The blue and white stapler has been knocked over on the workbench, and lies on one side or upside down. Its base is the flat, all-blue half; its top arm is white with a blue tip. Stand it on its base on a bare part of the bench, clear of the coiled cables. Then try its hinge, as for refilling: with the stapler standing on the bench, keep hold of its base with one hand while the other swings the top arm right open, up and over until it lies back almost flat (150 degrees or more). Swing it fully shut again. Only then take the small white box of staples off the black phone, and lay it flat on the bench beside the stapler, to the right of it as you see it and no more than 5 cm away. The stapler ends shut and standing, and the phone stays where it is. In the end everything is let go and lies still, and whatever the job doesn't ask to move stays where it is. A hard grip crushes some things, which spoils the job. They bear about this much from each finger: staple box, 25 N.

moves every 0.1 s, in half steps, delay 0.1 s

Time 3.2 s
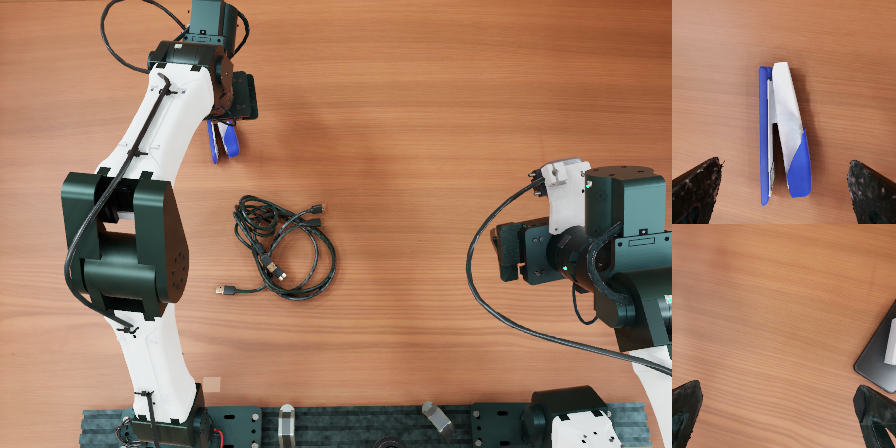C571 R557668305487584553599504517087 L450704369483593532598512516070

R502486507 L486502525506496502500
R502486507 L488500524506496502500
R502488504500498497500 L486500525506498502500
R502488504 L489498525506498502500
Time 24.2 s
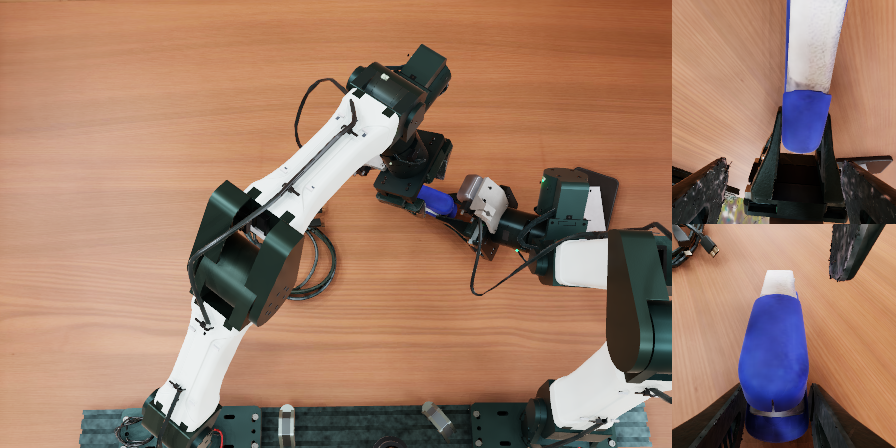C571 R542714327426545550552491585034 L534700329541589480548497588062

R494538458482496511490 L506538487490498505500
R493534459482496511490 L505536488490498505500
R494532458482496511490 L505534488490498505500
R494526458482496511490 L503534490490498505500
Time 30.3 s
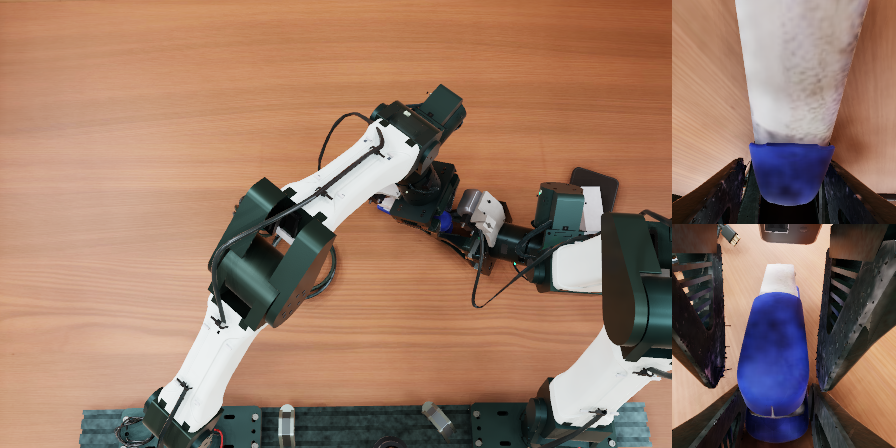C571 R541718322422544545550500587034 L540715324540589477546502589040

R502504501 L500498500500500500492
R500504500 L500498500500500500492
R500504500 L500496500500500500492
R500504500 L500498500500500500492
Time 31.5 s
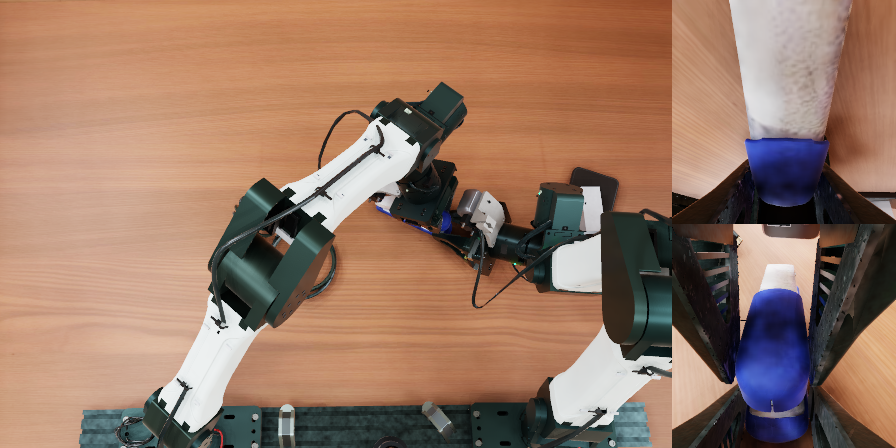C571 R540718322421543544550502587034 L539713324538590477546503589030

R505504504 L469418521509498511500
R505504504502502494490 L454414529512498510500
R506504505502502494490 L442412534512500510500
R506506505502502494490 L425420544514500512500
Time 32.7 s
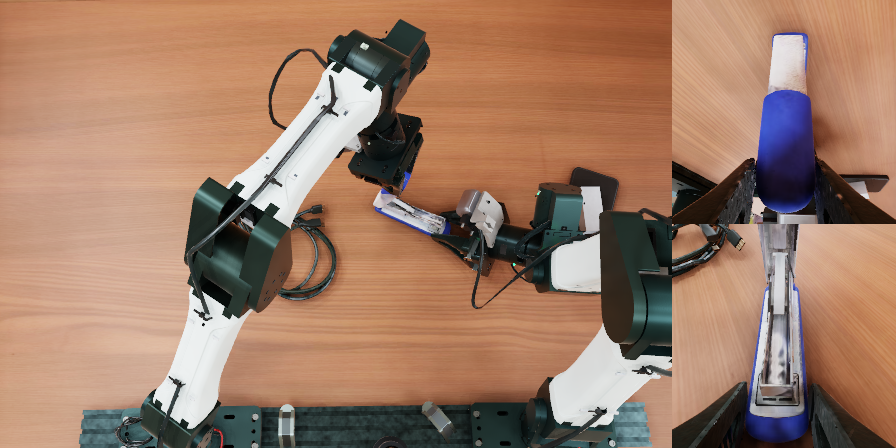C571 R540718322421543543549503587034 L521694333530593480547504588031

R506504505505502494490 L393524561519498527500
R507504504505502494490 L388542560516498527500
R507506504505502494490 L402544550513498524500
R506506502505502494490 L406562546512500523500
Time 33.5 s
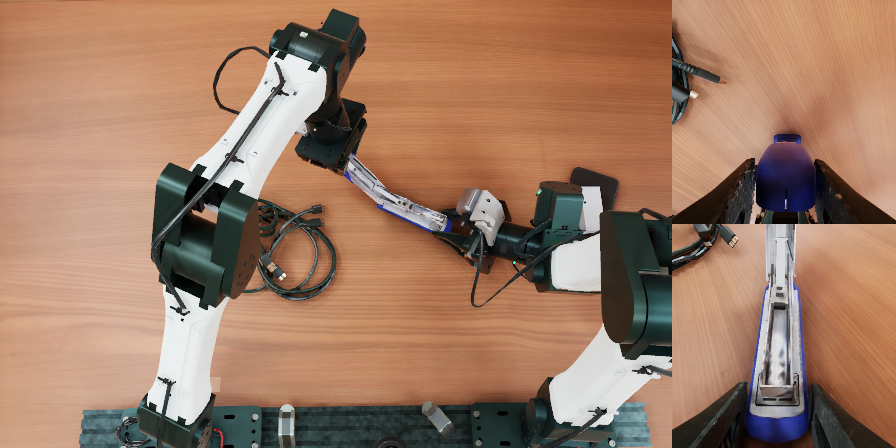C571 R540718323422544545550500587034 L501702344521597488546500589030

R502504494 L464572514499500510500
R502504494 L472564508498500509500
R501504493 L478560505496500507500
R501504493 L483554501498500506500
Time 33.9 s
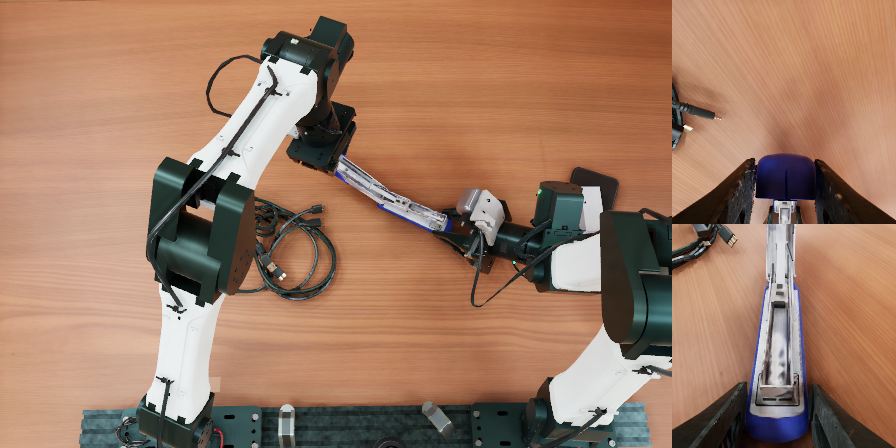C571 R540718323422544545550500586034 L497708346520598490546500589030

R501504493 L487552500496500505500
R501504493 L490548499496500505500
R501504493 L490544499495500503500
R501504493 L491544498
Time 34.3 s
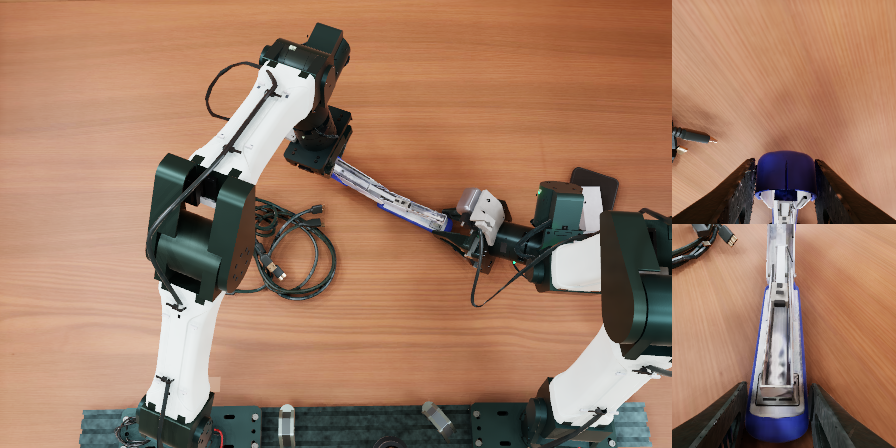C571 R540718323422544545550499586034 L496712347518598491546500589030

R501504493 L493544496
R501504493 L493540496
R501504493 L494536495
R501504493 L495532496
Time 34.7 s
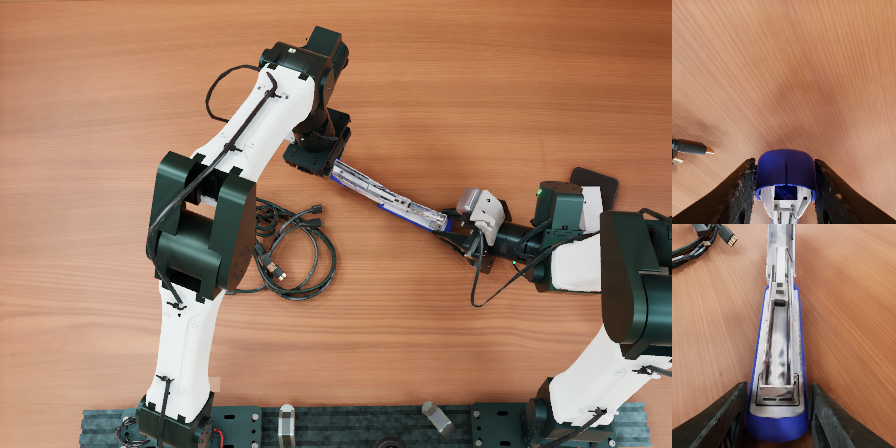C571 R540718323422544545550499586034 L496714347518598491546500589030

R501504493 L495530496
R501504493 L495530496
R501504493 L495528496
R501504493 L497524495
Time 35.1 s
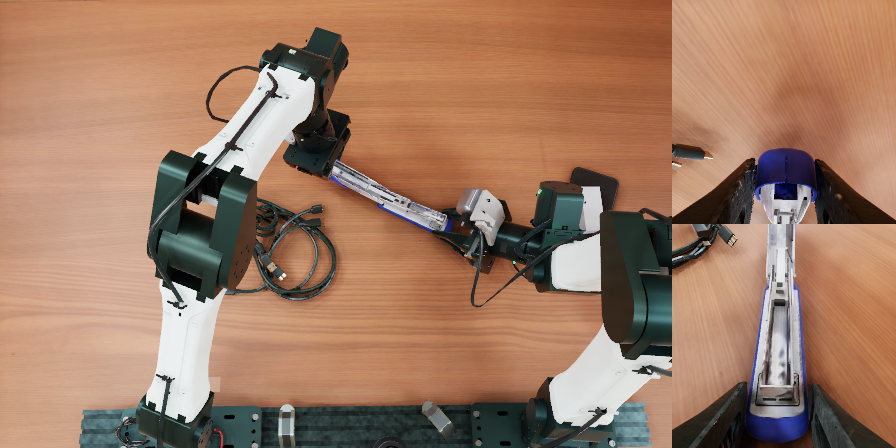C571 R540718323422544545550500586034 L495715347518598490546500589030

R501504493 L497518495
R501504493 L497510495
R501504493 L498504493
R501504493 L500502494
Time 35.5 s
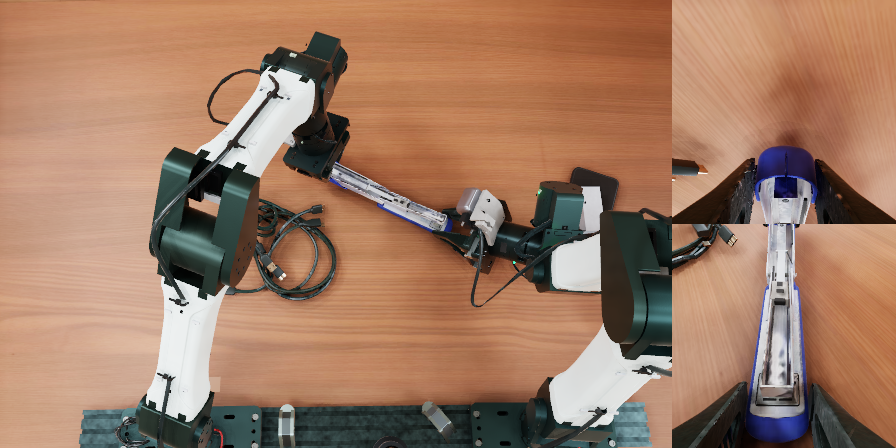C571 R540718323422544545550499586034 L495717347518598490546501589030

R501504493
R501504493
R501504493
R501504493
R501504493
R501504493 L500492497
R501504493 L500486497
R501504493 L504468495
R501504493 L508448494
R501504496 L522424490
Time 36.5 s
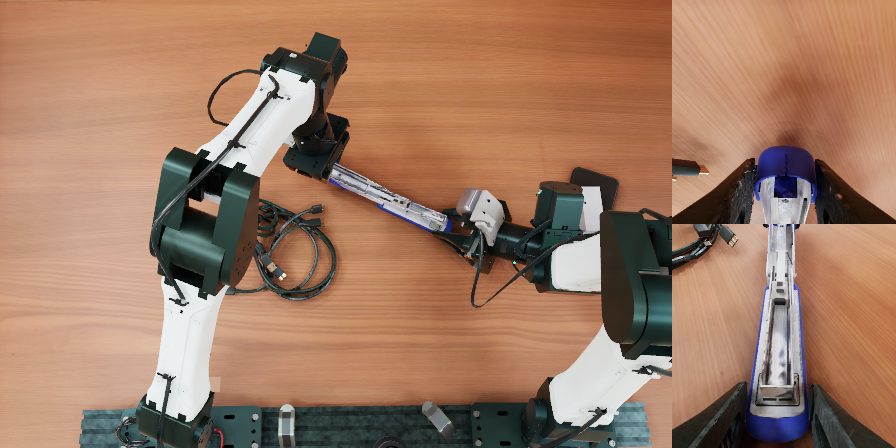C571 R540718322422543545550500587034 L495717346517598488544504590031

R503504500 L538406490
R506504502 L557398486508504494500
R506504502 L576394478508506491500
R506506502 L595398468507508482500
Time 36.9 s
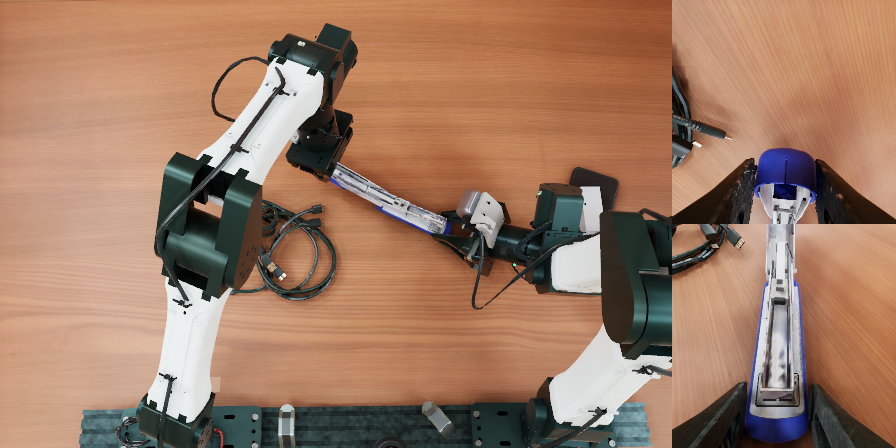C571 R540718322421542544549500587034 L496709344509599487541508591031

R505506504 L616406460505508475500
R505506504 L632422450500510469500
R505506504 L625430452499512465500
R503506503 L640442441494512458500
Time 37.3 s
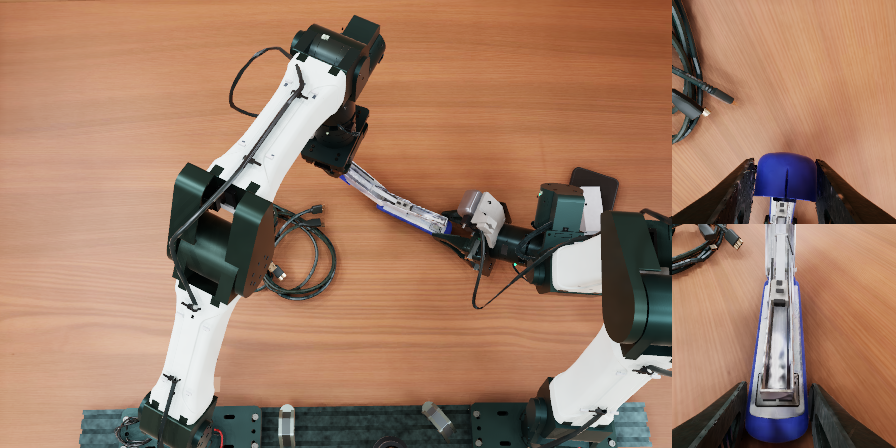C571 R540718322421543545550501587034 L502702343505600491541506591031

R502504501 L642458435491510458500
R502504501 L631464439490510457500
R502504501 L642478429485510459500
R502504501 L621488438484508460500
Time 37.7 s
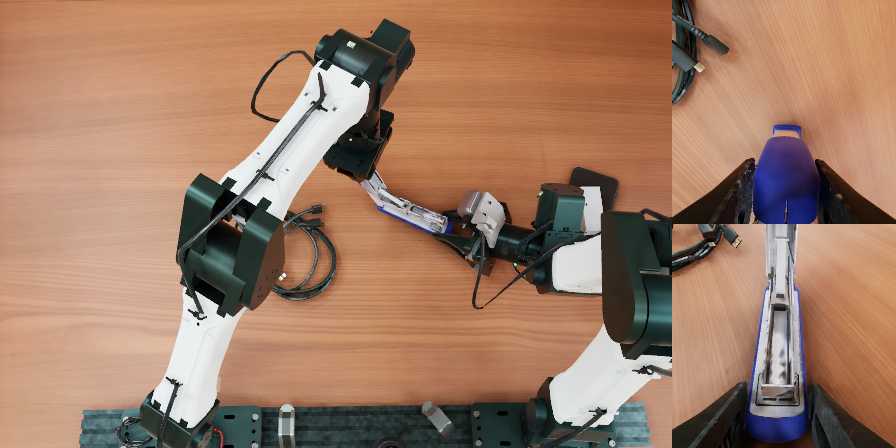C571 R541718322422543545550499587034 L511698338510599493542502591031

R500504500 L616512441483508464500
L608532445483506470500
L576528460488504480500
L559542468489502485500
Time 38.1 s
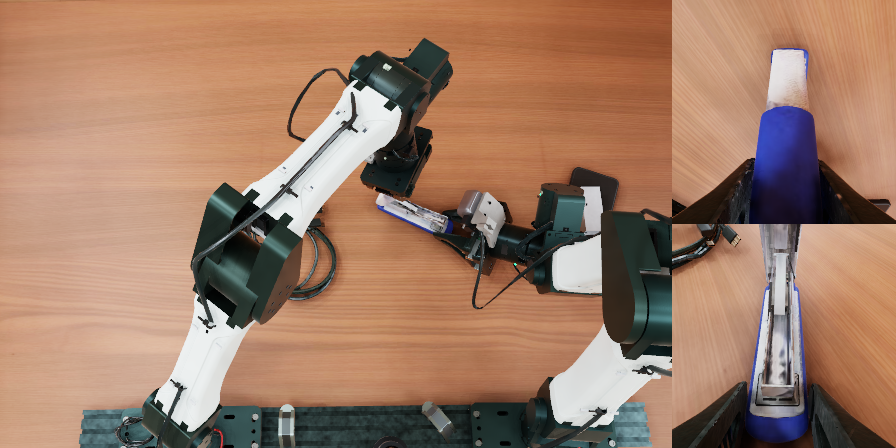C571 R541718322422543545550498587034 L528701330523596487545501589030

L546548476492502488500
L538544480493502489500
R498504499 L527546484495502493500
L516540490497502495500
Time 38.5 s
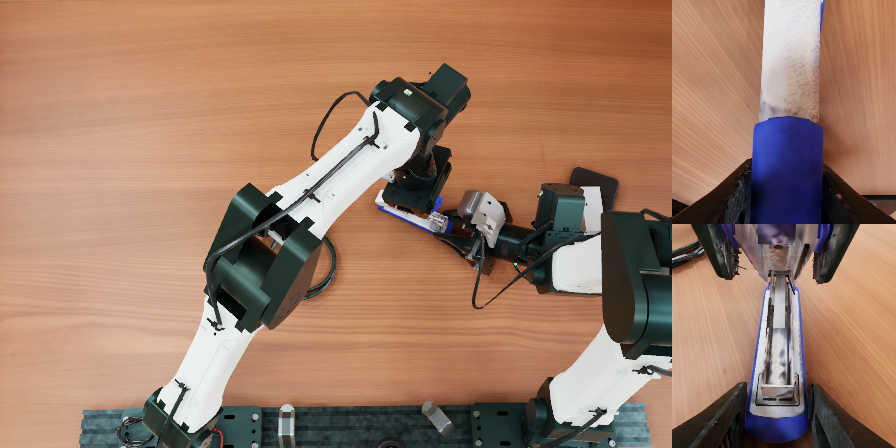C571 R541719322422543545550498587034 L534708327529594484544501590030

L512540492
L508534494
L504530495
L503526500
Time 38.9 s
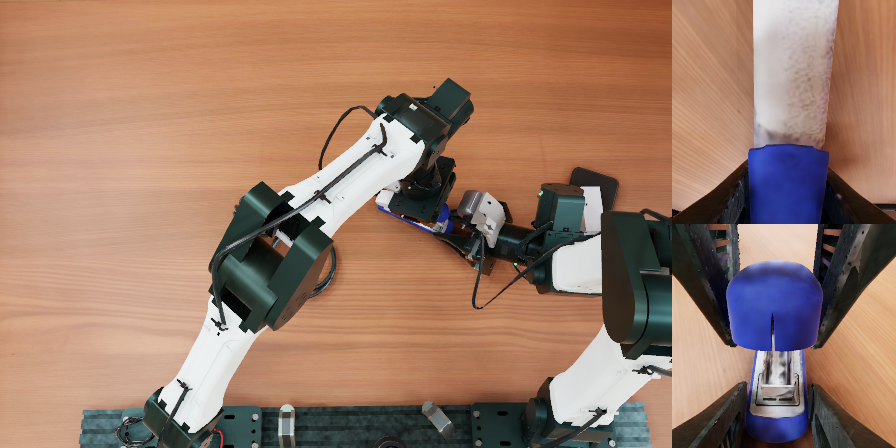C571 R541719322422543545550498587034 L537713326531594483544501590030

R498504499 L500524500
L499522502
L499520502
L497520500
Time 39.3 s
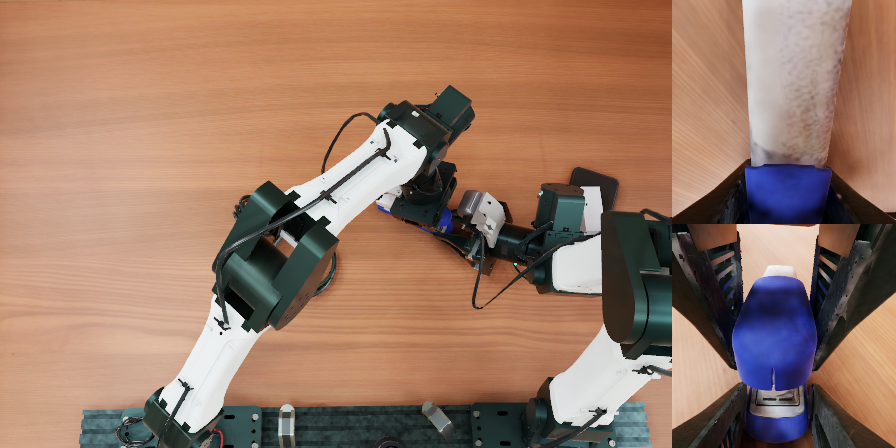C571 R541719322422543545550498587034 L538716325531594483544501590030

L496522502
L496516502
L495512503
L495506503
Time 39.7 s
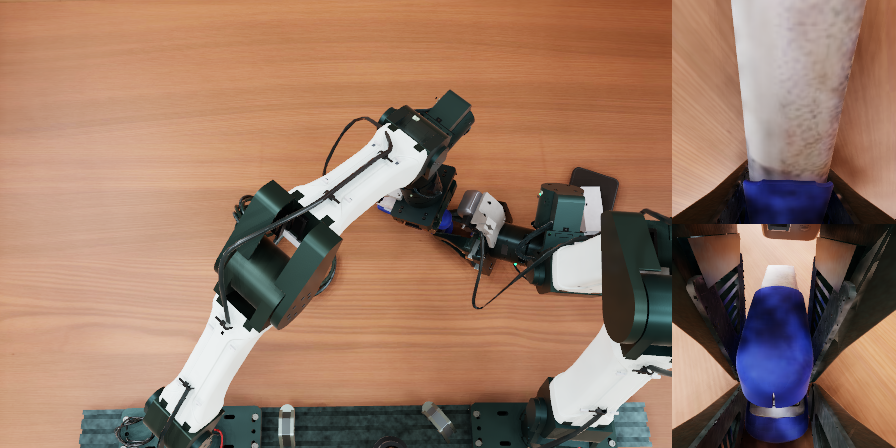C571 R541719322422543545550498587034 L538718325531594483544501590030

L495504503
L495502503
L495504503
L495504503
L496504502
L497502500
L497502500
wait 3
L498502499500504500522
L498502499500504500522
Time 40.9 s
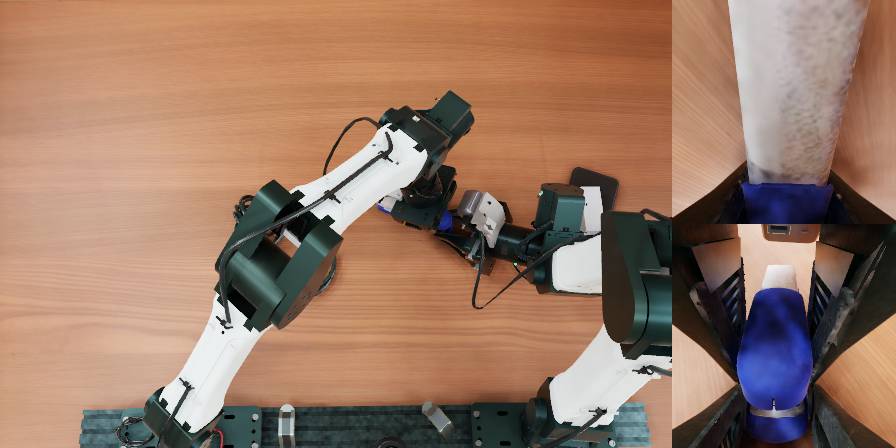C571 R541719322422543545550498587034 L537719324530594482545503589039

L503500505501500498513
L511496512504498495500
L511496512504498495500
R498504499 L511496512504498495500
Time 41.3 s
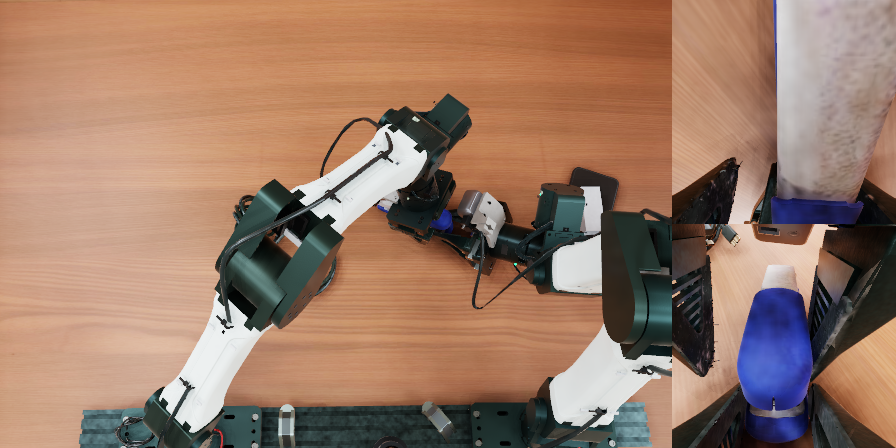C571 R541719322422543545550498587034 L536719323528594480547505588052

L512482510502498494500
L513468509502498491500
L513442509502498488500
L518416507499496486500
L521404510499496483500
L522402511501496480500
L518420510501496483500
L513432509505496485500
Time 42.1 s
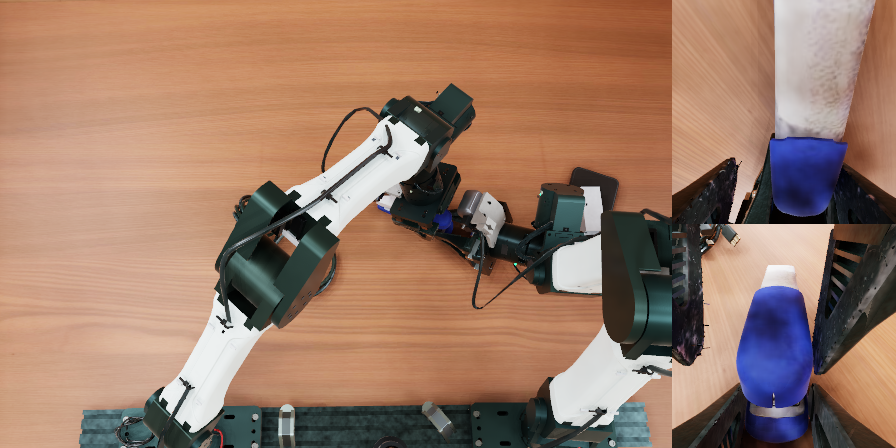C571 R541719322422543545550498587034 L537714323531592477547506588052

R498504499 L512436510506496487500
L509440511505496488500
L508438509505496488500
L509440511505496488500
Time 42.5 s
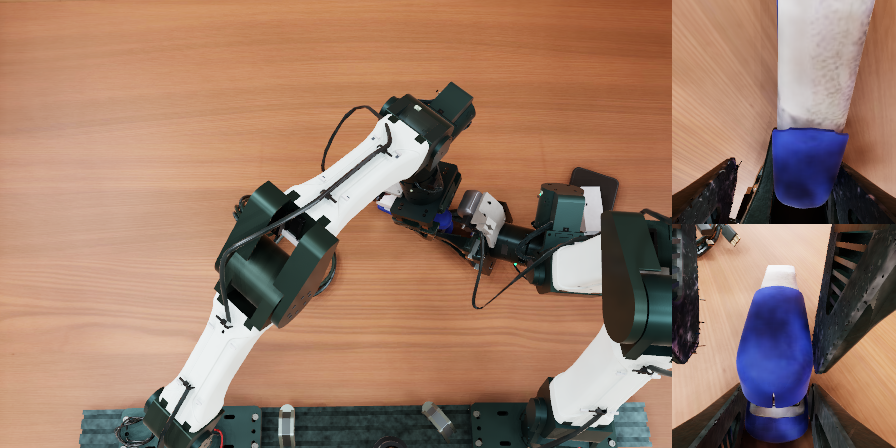C571 R541719322422543545550498587034 L538713323531592477546506588052

L509444511506498490500
L508450509506498490500
L506466505505500494500
L502486501
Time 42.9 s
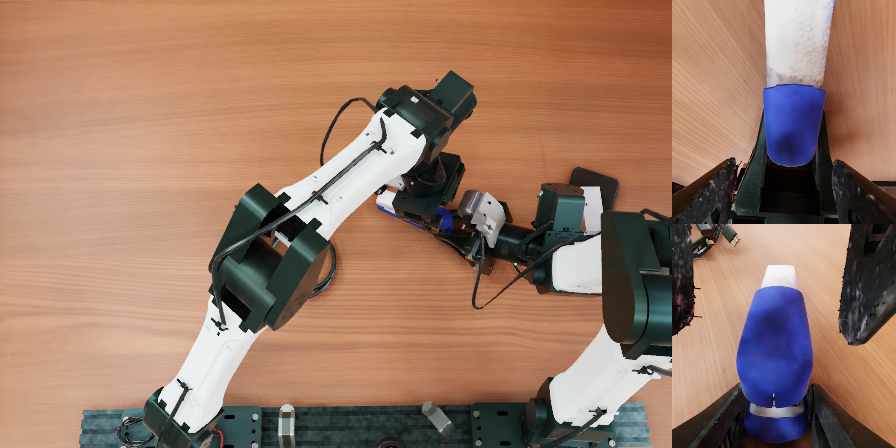C571 R541719322422543545550498587034 L539706325536591480546501589052

hold
L498506499
L498506499
L498506499
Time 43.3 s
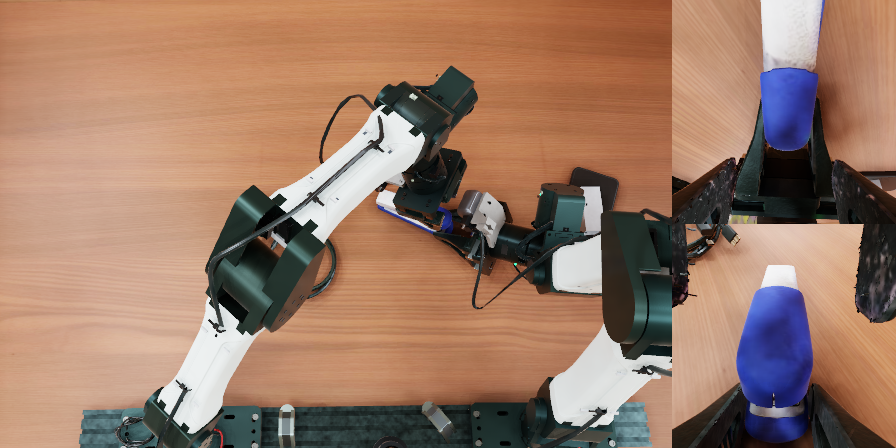C571 R541719322422543545550498587034 L539705325536591480546501589052

L500506500
L498506499
L500506500
L500506500
L500506500
L500506500
L500506500500500500476
L500506500500500500476
R498504499 L497506497499500502488
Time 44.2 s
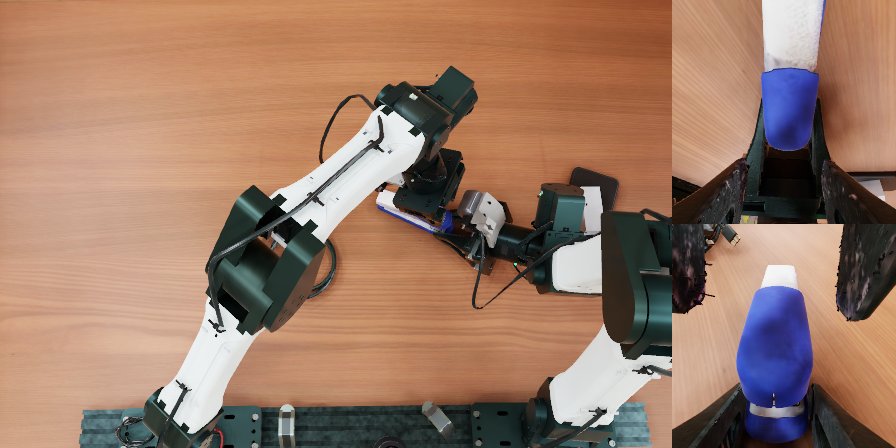C571 R541719323422543546550498587034 L539705325536591480546501589029

L497506497
L497506497
L497506497
L497506497499500502481
L497506497499500502481
